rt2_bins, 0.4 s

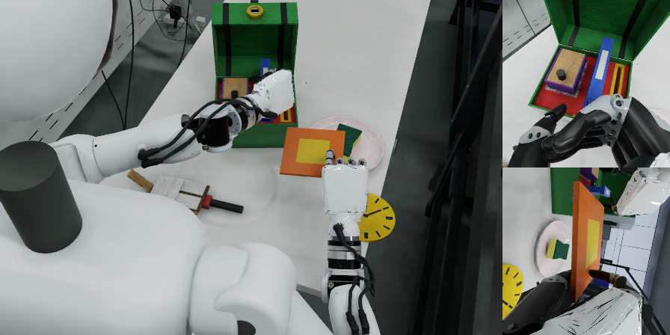R 418 -281 167, 95 14 -29, 27 14 95, 7, tips 10 112 189, 8 153 198, -6 116 148, -24 121 145, -43 126 152. L 570 -120 168, 63 31 -71, 47 -88 4, 46, tips 36 96 188, 39 171 198, 43 120 148, 60 122 142, 74 130 132. Camera -249 -266 938, 62 13 -77, 21 -98 0

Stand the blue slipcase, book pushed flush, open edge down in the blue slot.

0 128 128 128 128 128 128 255 128 128 128 128 128 128 128 128 128 128 128 128 128 128 128 130 124 127 133 130 126 117 128 128 128 128 128 128 128 128 128 128 128 128 128 128 128
